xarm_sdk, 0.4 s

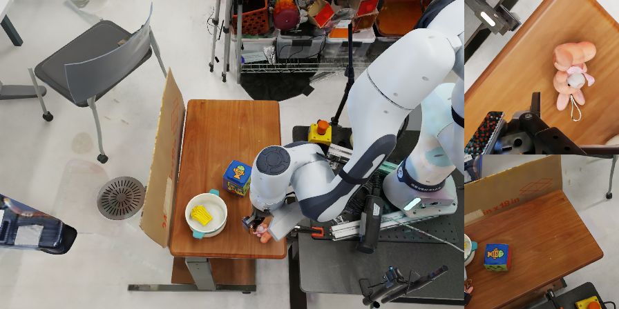R 454 169 84, 0 0 -100, 69 73 0, 70. Camera 501 565 1081, 5 -52 -85, -100 -9 -1
arm.set_servo_cartesian([454.2, 169.5, 83.9, 179.9, 0.2, 136.7])
arm.set_gripper_position(673)

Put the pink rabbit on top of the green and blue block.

arm.set_servo_cartesian([458.3, 170.0, 25.3, 180.4, 0.1, 138.2])
